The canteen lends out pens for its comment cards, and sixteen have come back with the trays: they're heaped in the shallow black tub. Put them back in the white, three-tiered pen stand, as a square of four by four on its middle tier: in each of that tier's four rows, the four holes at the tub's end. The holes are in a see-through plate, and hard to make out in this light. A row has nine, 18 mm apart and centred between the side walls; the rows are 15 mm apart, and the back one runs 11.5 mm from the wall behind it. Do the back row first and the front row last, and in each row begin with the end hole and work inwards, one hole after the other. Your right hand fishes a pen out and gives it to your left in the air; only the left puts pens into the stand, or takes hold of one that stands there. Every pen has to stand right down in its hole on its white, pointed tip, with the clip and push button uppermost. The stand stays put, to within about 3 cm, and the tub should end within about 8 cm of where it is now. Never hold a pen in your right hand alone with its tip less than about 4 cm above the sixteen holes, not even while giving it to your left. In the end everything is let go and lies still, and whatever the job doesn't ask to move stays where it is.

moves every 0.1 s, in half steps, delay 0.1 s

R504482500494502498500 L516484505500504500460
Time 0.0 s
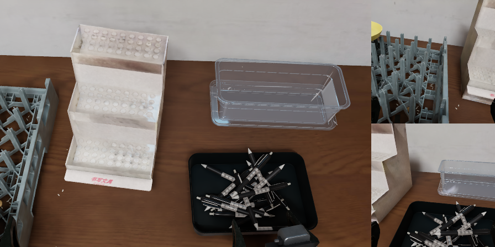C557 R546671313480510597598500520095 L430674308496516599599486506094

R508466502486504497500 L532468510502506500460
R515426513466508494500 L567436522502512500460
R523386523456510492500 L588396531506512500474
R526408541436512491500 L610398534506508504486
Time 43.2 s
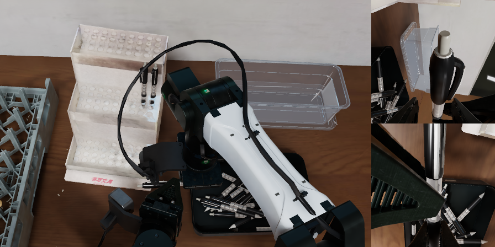C557 R518679331501600498488502599009 L510679330531517593498402518028

L502498500500500500472
L502498502500500500472
L500498502500498500492
L500498502500500500492
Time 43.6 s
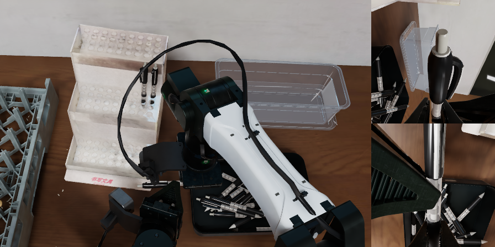C557 R518679331501600499488502599009 L510679330531517593498402518009

L500498500500500500492
hold
hold
R500500500500500500515
R500500500500500500515
R500500500500500500512
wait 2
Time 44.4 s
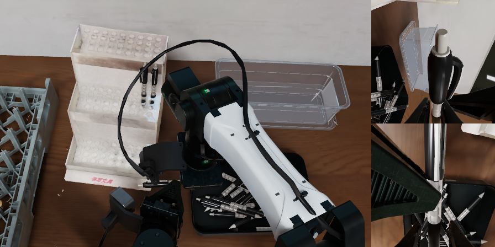C557 R518679331501600499488502599023 L510678330531517593498402518009

hold
R500488498504500502500
R500474498508500502500
R512458495518514507500 L488500497
R524444493525528513500 L476500493
R553452487529560516510 L450488497503504516492
R575476486527588517510 L430476502506510530492
R593508485521614521505 L421450522517522561492
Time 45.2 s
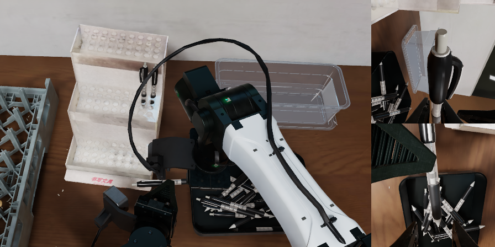C557 R523672331494599514511487599033 L503677331530519593504402518009

R599526485517628525500 L428436534525534587492
R603532484514634531500 L442428539534548610492
R603530484514638535500 L458422540540558620492
R599528481514632537500 L472406545549566623492
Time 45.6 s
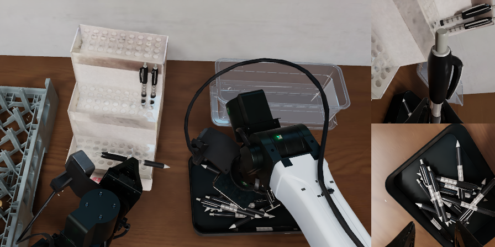C557 R537676330492596527564484575033 L488671339531528591545412512009

R593528483514628539500 L474398545555572623492
R571522484512602533500 L475400549558576621492
R553518485509578526500 L477404551560578619492
R529510488505548516500 L492412568557570599492
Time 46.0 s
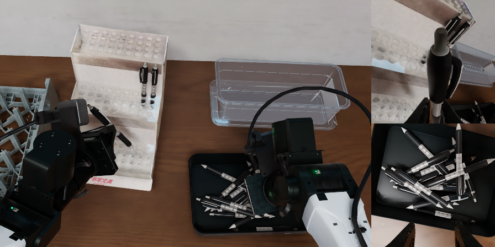C557 R552681329496592539598496519033 L477657350541535584588461474009

R515506489503526510500 L507432587550560583492
R506504492504512504500 L531476592531544556492
R506502492504508502500 L543500590518530535492
R504502492504504500500 L556516577511518517492
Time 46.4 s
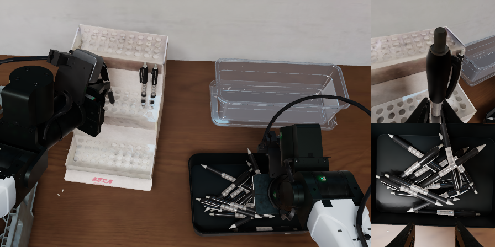C557 R553681329497592539600500509033 L478649366549535580586498449009

R504502492 L561524565506510508492
R504500494 L554520547504506502492
R504502498 L548510533504504500492
L529498520
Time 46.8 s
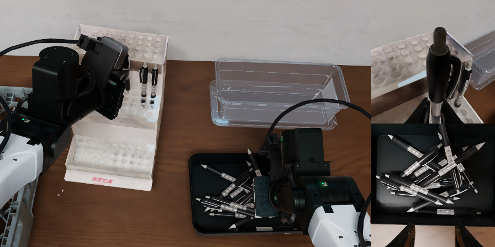C557 R553681328497591541600500508033 L485654375551536578584501445009

L517492513
L514492509
L512494507
L510500505
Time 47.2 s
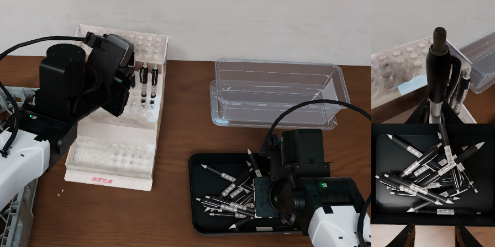C557 R553681328497591541600500508033 L487653376551535579583502445009

L506502502
hold
hold
hold
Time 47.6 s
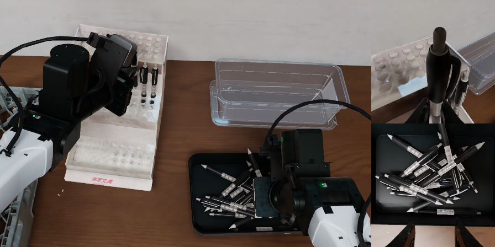C557 R553681328497591541600500508033 L487654377551535579583502445009

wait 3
R507506516498518502500 L502506500
R514512531498534504500 L502514502496500502492
R532528568496572508500 L502532504492500504492
R547536599495602510500 L500546504490500503492
R554542615502622508500 L500560506486500505492
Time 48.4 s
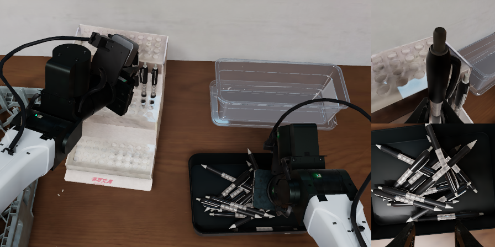C557 R555685333502592539599503488033 L488655378551535578583502445009

R558548613508632506500 L500570506484500505492
R549544587512612505500 L500570506484500505492
R541540564514590501500 L500566504486500505492
R526518537510558499500 L500548502490500503492
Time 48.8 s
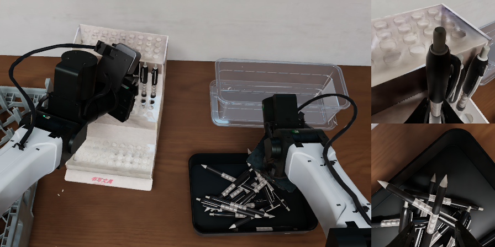C557 R563695348521593531574506433033 L488667379549543576584500445009

R516504529508534496500 L500534500492500502492
R511496521506518496500 L498518498
R507498518504510496500 L498512498
R505500516502506496500 L498510498
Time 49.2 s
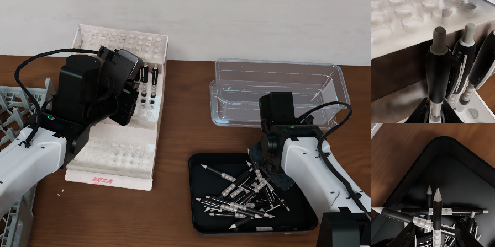C557 R564696350525592531564508424033 L488670379549545575584499445009

R505500516502504496500 L498510496
R505500512 L498510498
R504502508 L498510498
R502500504 L498510498
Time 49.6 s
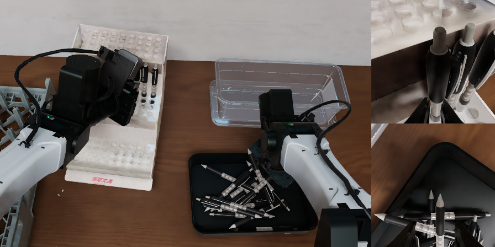C557 R565696352527591531563508423033 L488670379549545575584499445009

L498508496
L498508498
L498506498
L498506498
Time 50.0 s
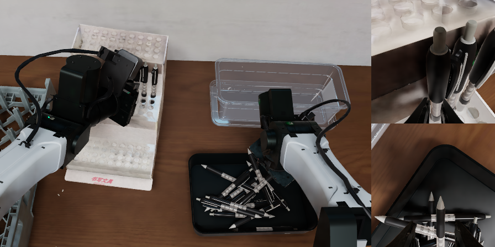C557 R565696352527591531563508423033 L488670379549545574584499445009

L498504498
L498504498
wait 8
R498516498494500500491 L500502498500502500514
R498530496490500499491 L500502498500502500506
R501550490484500499495 L502502496
R501560484482500499500 L502502498
R501548486484500499500 L496498492
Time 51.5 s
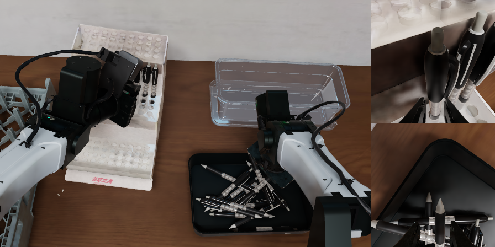C557 R565702352528593525563502422025 L488671379550546574583498445015

R501534488488500499500 L491494487
R500518492494500500500 L476482461
R500508494 L463458440
R500502494 L451430407505492490513
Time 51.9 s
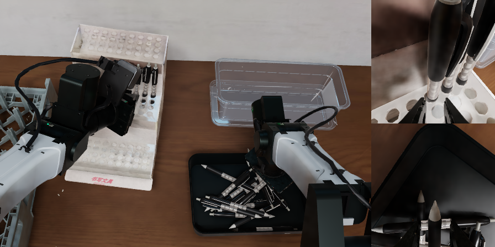C557 R565706351528594521563499422025 L486675373550549571583497445015

R500502494 L446418389503486480513
R500502494 L469430374493466452507
R500502494 L489448369480448427500
R500502494 L519484365467434400500
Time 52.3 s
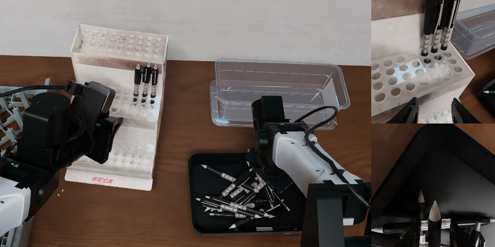C557 R565706351528594521563499422025 L480667355549544575587485452028

R500502496 L537506366460426382500
R500502494498500500475 L543520374455422369500
R500502496498500500475 L538526388453418361500
R500504496498500500491 L546528420457418360500
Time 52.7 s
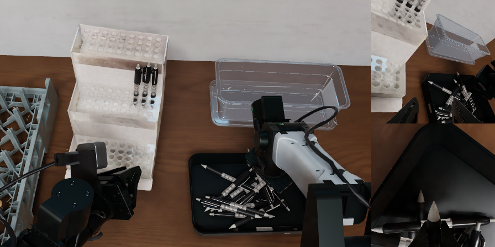C557 R565706351528594521563499422009 L492670329549533581573434482028

R500502496498500500491 L551534445459420360500
R500492498502500500491 L535540476466430386500
R500482502506500500491 L517540489471442412500
R494454500510500501491 L492512506485456443500
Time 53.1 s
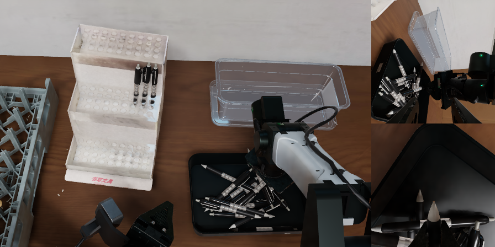C557 R565706350528594521563498422009 L506679317539522589518403516028

R490424497514500501491 L489486511496470462500
R467394486516506507491 L491472514501480476500
R445376481517512513491 L497474510503486486500
R407382473515526525491 L504476508505490490500
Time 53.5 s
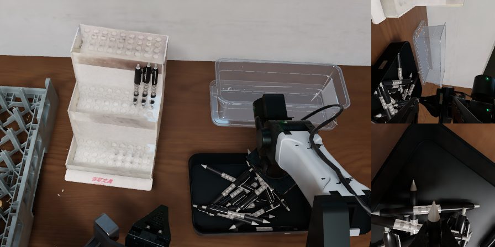C557 R564699346528594518562497421009 L504680317532521592504402520028

R384396466512540535491 L506476506504494492500
R362418461504552542491 L506480504504496494500
R350432458500560546491 L504486502
R344446468496564544491 L502490502
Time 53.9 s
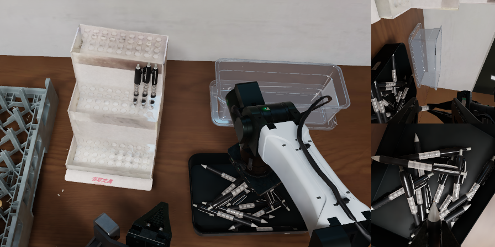C557 R547686337520597511549500413009 L504678318530519594500402519028

R343462470488566539491 L502494500
R371482479486556531491
R399494483487546525491
R438494491491532518491
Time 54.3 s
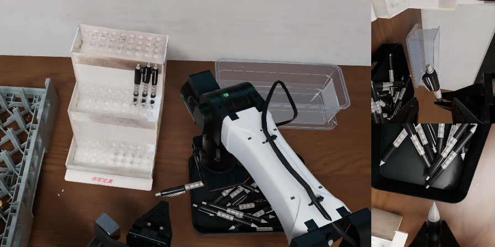C557 R525680332506600500521499402009 L505677318530518594500402519028

R462492498497520512491
R476494501500510508491
R482496499500504506491
R482496499500502506491
